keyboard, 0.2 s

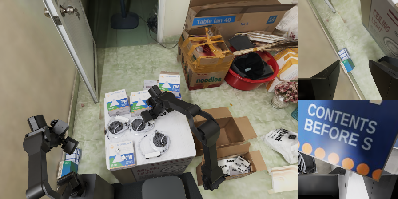R 20 909 485, -25 96 14, 86 15 48, 13. L -428 813 316, -6 90 43, 88 25 -40, 48. Camera 929, -1 83 55, 100 1 0

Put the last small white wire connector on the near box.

R> d1 r10 s2 x13 L> z2
